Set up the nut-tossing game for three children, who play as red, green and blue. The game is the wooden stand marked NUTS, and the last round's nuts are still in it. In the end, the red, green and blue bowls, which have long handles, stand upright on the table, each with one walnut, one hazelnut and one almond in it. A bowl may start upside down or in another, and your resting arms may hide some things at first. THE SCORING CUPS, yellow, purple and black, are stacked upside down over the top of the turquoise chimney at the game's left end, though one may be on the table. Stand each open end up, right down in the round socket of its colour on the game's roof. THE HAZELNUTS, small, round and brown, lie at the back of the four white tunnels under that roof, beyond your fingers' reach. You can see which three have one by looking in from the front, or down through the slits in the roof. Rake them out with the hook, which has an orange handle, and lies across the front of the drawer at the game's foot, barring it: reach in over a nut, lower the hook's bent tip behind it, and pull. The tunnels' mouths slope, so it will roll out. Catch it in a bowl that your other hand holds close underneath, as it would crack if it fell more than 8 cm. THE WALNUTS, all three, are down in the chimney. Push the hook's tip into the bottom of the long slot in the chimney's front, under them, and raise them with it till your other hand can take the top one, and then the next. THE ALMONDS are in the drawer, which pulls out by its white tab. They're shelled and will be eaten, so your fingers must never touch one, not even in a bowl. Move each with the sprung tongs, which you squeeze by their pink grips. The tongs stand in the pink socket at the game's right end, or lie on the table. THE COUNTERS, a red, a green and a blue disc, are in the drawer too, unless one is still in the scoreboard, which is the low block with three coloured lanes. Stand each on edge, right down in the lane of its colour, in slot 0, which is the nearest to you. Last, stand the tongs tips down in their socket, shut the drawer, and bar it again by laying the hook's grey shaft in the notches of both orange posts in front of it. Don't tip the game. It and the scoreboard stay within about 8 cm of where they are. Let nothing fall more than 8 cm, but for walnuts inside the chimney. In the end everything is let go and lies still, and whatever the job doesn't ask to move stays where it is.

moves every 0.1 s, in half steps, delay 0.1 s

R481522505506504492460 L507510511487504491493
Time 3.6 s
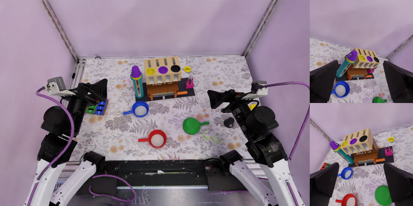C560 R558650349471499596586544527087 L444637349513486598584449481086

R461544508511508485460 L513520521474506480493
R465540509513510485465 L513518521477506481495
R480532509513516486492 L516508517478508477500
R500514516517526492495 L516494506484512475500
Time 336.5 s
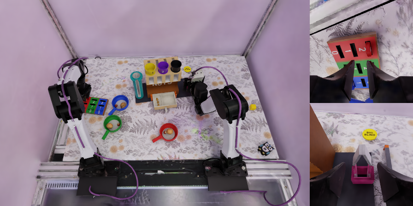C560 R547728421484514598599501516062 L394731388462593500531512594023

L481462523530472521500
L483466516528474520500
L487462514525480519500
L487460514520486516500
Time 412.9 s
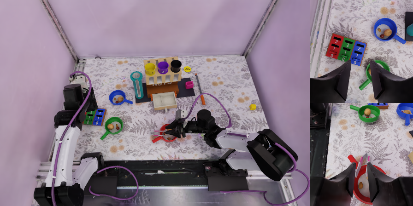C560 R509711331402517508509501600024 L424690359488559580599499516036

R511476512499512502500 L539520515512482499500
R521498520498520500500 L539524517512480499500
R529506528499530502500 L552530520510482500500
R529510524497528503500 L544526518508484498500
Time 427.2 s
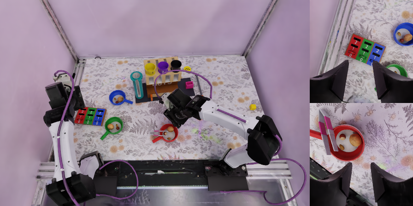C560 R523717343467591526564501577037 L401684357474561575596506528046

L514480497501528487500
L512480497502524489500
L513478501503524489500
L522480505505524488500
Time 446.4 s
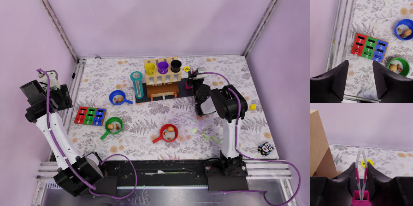C560 R547709423483482597599499517021 L395679355485563576598500519046

R503500495
R503500495
R503500495
R503500495
R503500495
R503500495
R501500496
R501496498
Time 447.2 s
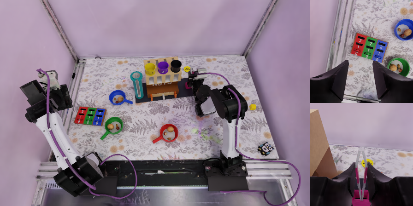C560 R547709422483483597599499517021 L395679355485563576598500519046

R502494500
R500494500
R500492500
R499494504
R498496509
R499500513
R498502515
R498506517
R496510517
R496512517
R498516517
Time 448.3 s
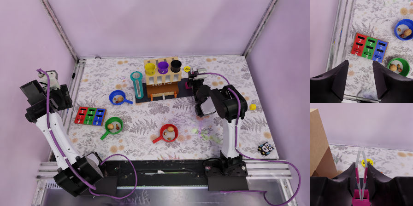C560 R547709422483483597599499517021 L395679355485563576598500519046

R498518515500500498490
R498516515
R498516515500500500490
R498520517
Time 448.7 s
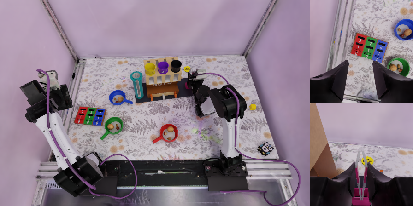C560 R547712423483484597599498517021 L395679355485563576598500519046

R498516515
R498510515
R497510513
R497510513
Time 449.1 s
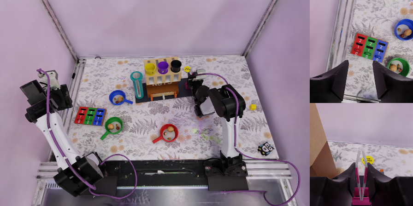C560 R547713423483484597599498517021 L395679355485563576598500519046

R497510513
R497510513
R498508511
R501508506
R502506501
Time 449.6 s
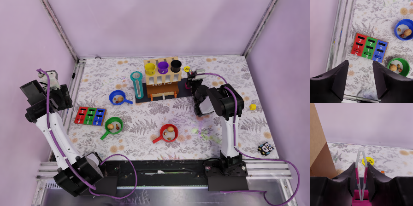C560 R546713425483483597599499517021 L395679355485563576598500519046

R502506501
R500506500
R500506500
R502506500
R502504500
R500504500
R500504498
R500506500
R500504500
R501498498
R501490498500500498490
R502488500
R500488502500502500490
R501488504
R501488506
R501492506
R501496506
R499500506
R499504506498500499490
R499510506
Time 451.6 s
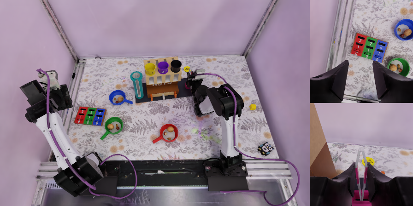C560 R546713425483483597599499517021 L395679355485563576598500519046

R499514504495500497490
R499512504
R499510502
R500508502
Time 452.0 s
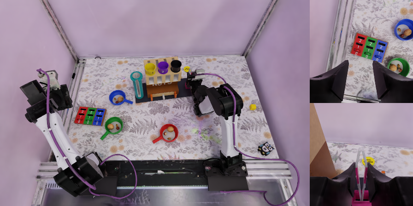C560 R546714425483483597599499517021 L395679355485563576598500519046

R500508502
R501508504
R499508502
R499508502
R499508502
R501508504
R500508502
R500510502
R500510500
R500508500
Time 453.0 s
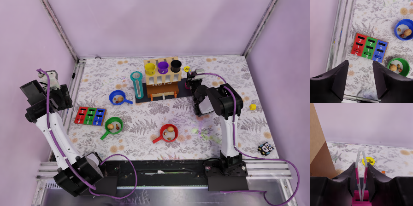C560 R546714425483484597599499517021 L395679355485563576598500519046

R500506500
hold
hold
hold
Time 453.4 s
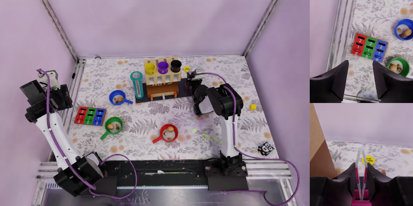C560 R546715425483485597599498517021 L395679355485563576598500519046

R500506500
R500510500
R501514498498500499490
R501520498
R501524496495500497490
R502530493493500498490
R502532491493500498490
R504536491491500498490
R503540489491500496490
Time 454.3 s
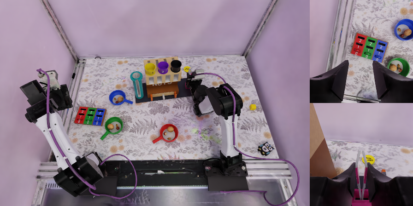C560 R546716425483485597599498517021 L395679355485563576598500519046

R503544487489500497490
R503546487489500497490
R503548487486500495490
R505548486486500495490
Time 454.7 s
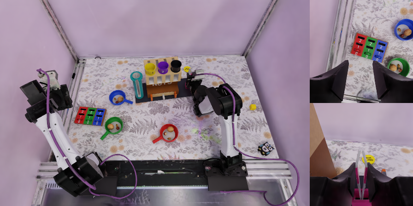C560 R546716425483485597599498517021 L395679355485563576598500519046

R505546486486500495490
R505546486486500495490
R503546487486500495490
R505546486486500495490
R505546486487500497490
R505544488486500495490
R503544489486500495490
R501534496489500497490
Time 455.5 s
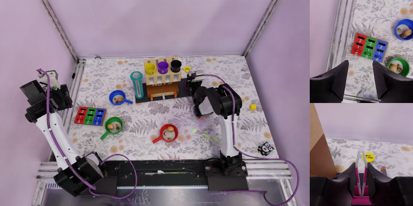C560 R546717424483485597599498517021 L395679355485563576598500519046

R501534496489500497490
R501532498489500497490
R501532498489500497490
R501528498491500496490
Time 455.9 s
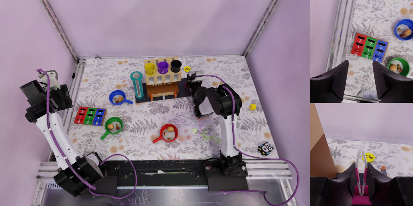C560 R546717424483485597599498517021 L395679355485563576598500519046

R500528498491500496490
R500528498491500496490
R500526498491500498490
R501526498491500498490
R501526498491500496490
R501526498491500498490
R501526498491500498490
R501526498491500498490
R501526498491500498490
R501520496491500498490
R502512493493500498490
R503508489493500498490
R504504484493500498490
R504502483493500498490
R502496485
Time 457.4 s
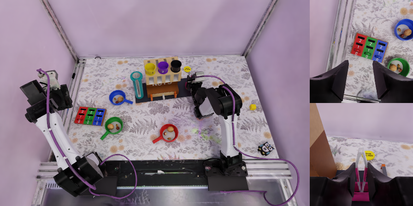C560 R547721422483489598598497517021 L395679355485563576598500519046

R501482494
R501478496
R501484498500502500490
R502488500
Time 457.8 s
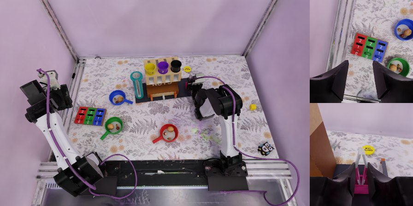C560 R547721421483490598598497517021 L395679355485563576598500519046

R502494501
R503498503498502500490
R501502504
R501508504496502499490
R501506504
R503506503
R503506503
R501506504
R501506504
R501506504
R503506503
R501506504
R501508504
R501506504
R503506503
R503506503
R501506504
R501502504498502499537
R501496504498502499537
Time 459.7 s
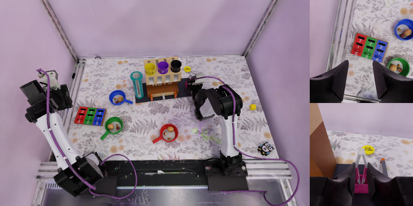C560 R547722420483491598598497517026 L395679355485563576598500519046

R501492504498502500530
R497434513520502507500
R497386505519502512500
R501370485510502514500
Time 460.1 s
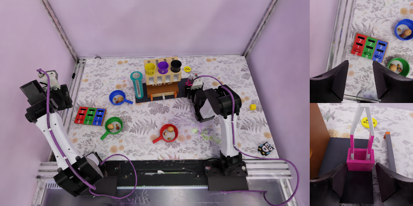C560 R549738416483514598598494518057 L395679355485563576598500519046

R502362467495504514500
R499360461487504515500
R511382469494502516484
R525418467497500513484
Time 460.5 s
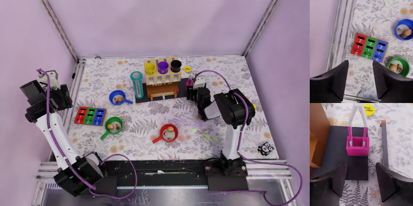C560 R552733407484530594598495518055 L395679355485563576598500519046

R524444480503500512488
R530450487507500511500
R524422504520500514500
R520400516529500516500
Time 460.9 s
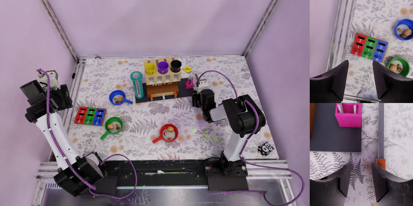C560 R558740395486550586598496518041 L395679355485563576598500519046

R510390531535500516500
R507392537536500514500
R506392542538500513500
R508394541540500513500
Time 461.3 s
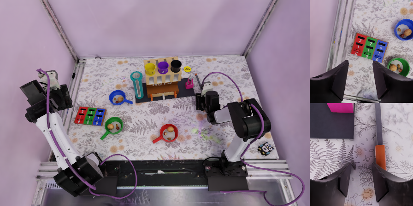C560 R563741390486554583598499517041 L395679355485563576598500519046

R509394543540502511500
R505396546539502509500
R505396546539502509500
R505398546539502509500
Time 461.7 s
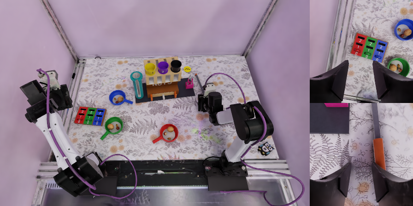C560 R565741388487556582599500516041 L395679355485563576598500519046

R507398546541502506500
R504398549541500506500
R501398553541500506500
R497398556541500506500
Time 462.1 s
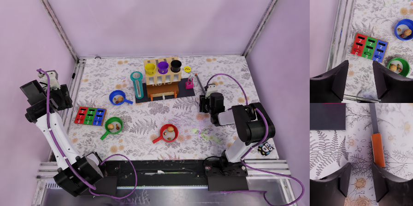C560 R567741387487556582599501515041 L395679355485563576598500519046

R495398557543500506500
R493398557543500506500
R493398557543500506500
R493400557541500506500
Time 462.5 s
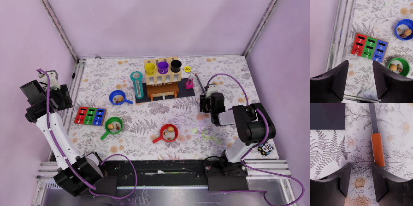C560 R567740387487555582599501515041 L395679355485563576598500519046

R494410553539500507500
R493426549534500506500
R492442543528500505500
R492454535521500503500
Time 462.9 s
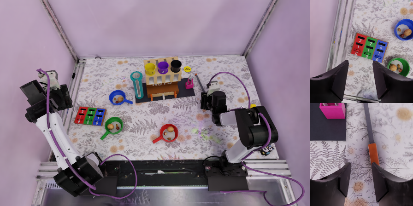C560 R567734390487548587599500515041 L395679355485563576598500519046

R493462529517500502500
R495472520513500503500
R497484511509500502500
R499496504
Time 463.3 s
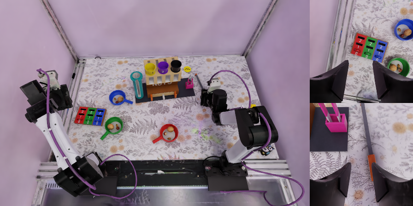C560 R567729394486540591599500515041 L395679355485563576598500519046

hold
R499508496
R501510496
R501510496
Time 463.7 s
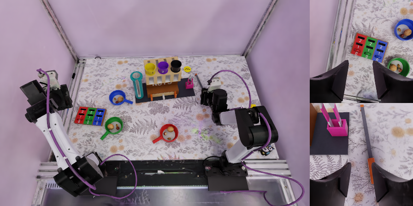C560 R567728395486539591599500515041 L395679355485563576598500519046

R501510496
R499510494
R499510496
R501510496
R501510496
R501506496
R501504496
R501504496
R501504496
R499504496
R501504496
R501504496
R501504498
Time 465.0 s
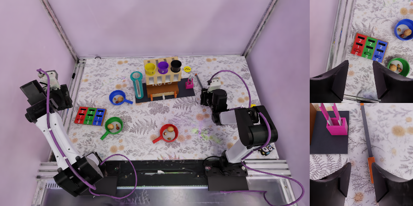C560 R567728395486539591599500515041 L395679355485563576598500519046

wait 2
R519510502501482498500
R537518507505466497500
R540532511507468496500
R526540512511472495500
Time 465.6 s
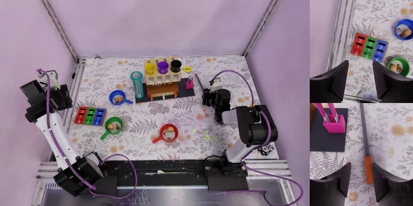C560 R574732395482541589598501519041 L395679355485563576598500519046

R494538508512478497500
R485530506512484497500
R491520504510492498500
R495514503508496498500
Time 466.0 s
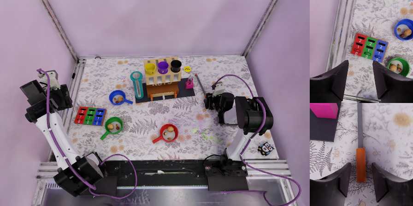C560 R574741394475542588596502526041 L395679355485563576598500519046

R496508501504496499500
R498508499
R499508496500496498460
R497508495500496498460
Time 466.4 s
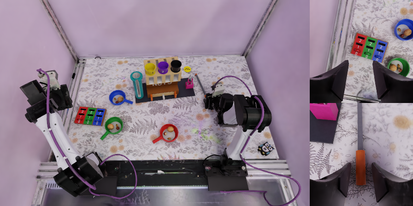C560 R573741395475540588596501526027 L395679355485563576598500519046

R497508495500496498474
R497508495500496498485
R497508497500498498485
R497508497498498499485
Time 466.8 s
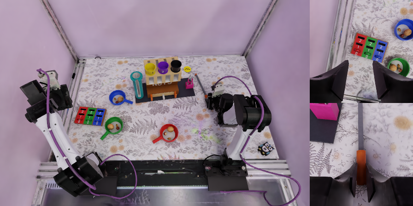C560 R573741395475539589596500527017 L395679355485563576598500519046

R499486488492498500490
R502466481485500499490
R499428488492500500490
R500392502502500500490
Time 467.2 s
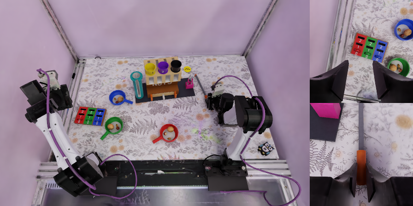C560 R573739393474543586596502528017 L395679355485563576598500519046

R501408512508500500490
R502434518508502500490
R500462518
R502472516
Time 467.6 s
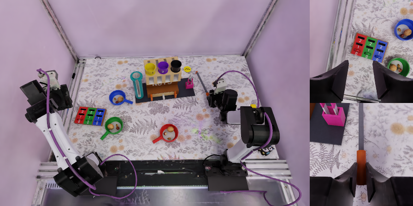C560 R573732392474544586596502528017 L395679355485563576598500519046

R503464522508502500490
R504460526510502500490
R502458526512502499490
R503462520512502499490
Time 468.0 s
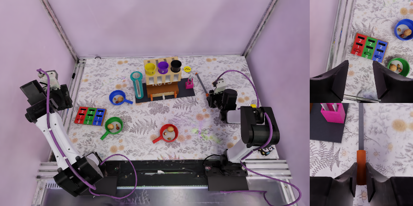C560 R573730393474544586596502528017 L395679355485563576598500519046

R503474512508502500490
R503488505
R503496503
hold
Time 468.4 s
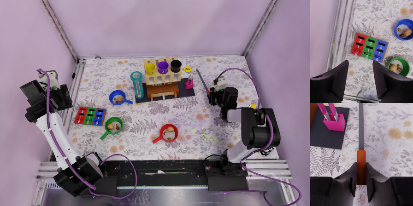C560 R573727394474541587596501528017 L395679355485563576598500519046

hold
R511458487501484498490
R522418472502468493490
R530380456504454491490
R521368443503444489490
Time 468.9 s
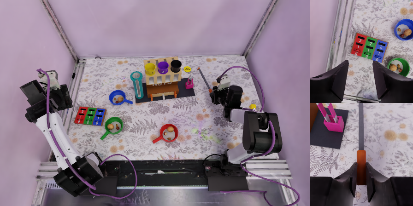C560 R579715394471537588594497533017 L395679355485563576598500519046

R498404424495434489490
R480448408484430492490
R465482399478428493490
R456488397479428497490
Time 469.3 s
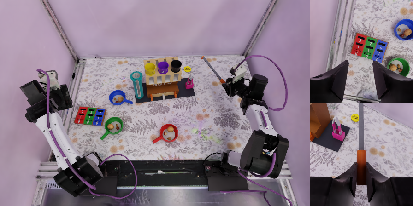C560 R584695388456534583585485551017 L395679355485563576598500519046

R442490399483428498490
R433492401487428499490
R422510408488428501490
R417526415486430503490
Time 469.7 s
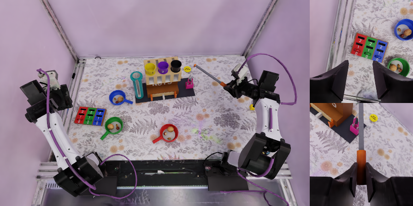C560 R579688377435541564562478576017 L395679355485563576598500519046

R412544437488432501490
R409550454491434498490
R400552479498438499490
R403554497500444500490
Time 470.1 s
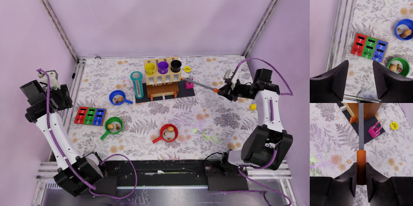C560 R572693373424547545539476589017 L395679355485563576598500519046

R418548503500456502490
R425550512499464502490
R429550521499468502490
R427556528497468503490
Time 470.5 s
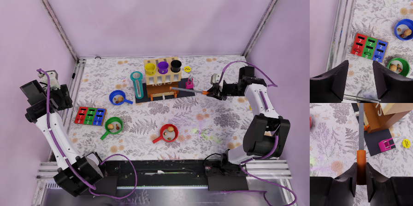C560 R559701375417548528516472595017 L395679355485563576598500519046

R443548520495476503490
R445552520492478502490
R445554518492478502490
R432562525492474500490
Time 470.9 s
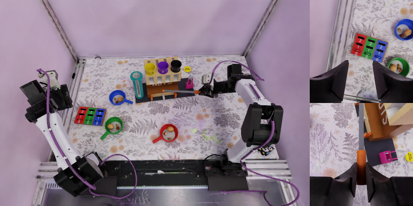C560 R552707381415549519505471596017 L395679355485563576598500519046

R446556513490478500490
R448558513488480501490
R449556517488480501490
R442558524488480501490
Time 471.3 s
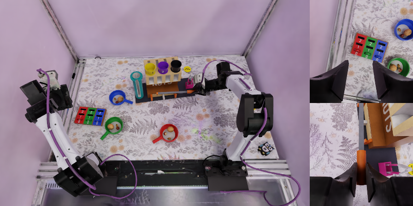C560 R545713387414551511495471596017 L395679355485563576598500519046

R451556510486482501490
R462554503484486502490
R471544501484490504490
R473540507484490504490
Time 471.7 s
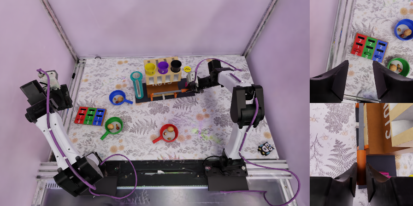C560 R539719393414551506489471595017 L395679355485563576598500519046

R472542496482490502490
R477540491482492502490
R482536484482494502490
R486534483482494502490
